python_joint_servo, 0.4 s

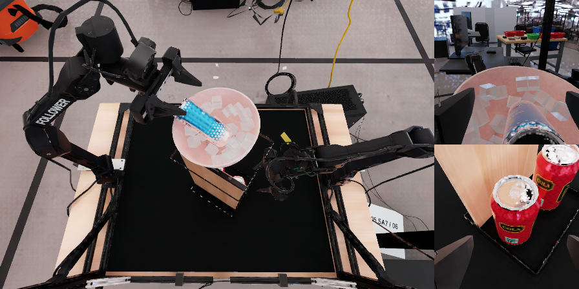R joints 6 63 35 -12 -1 0, -38 -134 148, -9 76 -64, 99 12 0, 77. L joints 23 84 112 -34 44 3, 34 70 542, -36 -93 -7, -93 36 1, 74. Camera -249 6 924, 41 1 -91, 1 -100 -1
right.servo_j([0.106, 1.102, 0.615, -0.217, -0.014, -0.002])
right.gripper.move(0.077)
left.servo_j([0.405, 1.469, 1.953, -0.585, 0.771, 0.057])
left.gripper.move(0.074)

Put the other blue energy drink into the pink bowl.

left.servo_j([0.581, 1.398, 1.999, -0.618, 0.867, 0.075])
left.gripper.move(0.080)
